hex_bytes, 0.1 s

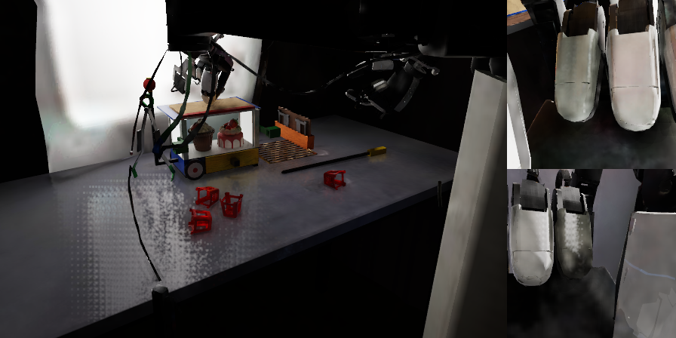R 237 199 1013, -79 1 61, 0 -100 1, 26, tips 41 96 68, 43 43 73, 27 74 5, 41 73 -7, 56 69 -19. L -105 249 1037, 36 93 -9, 29 -2 96, 0, tips 35 -86 69, 35 -59 71, 19 -74 13, 33 -75 -3, 47 -74 -14. Camera 412, 0 38 92, 100 0 0

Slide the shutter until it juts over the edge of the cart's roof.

800800800800800800C2F8008008008008008008008008008008008008008008007CC7C8815800800800FFF800800800800800800800800800800800800800800800
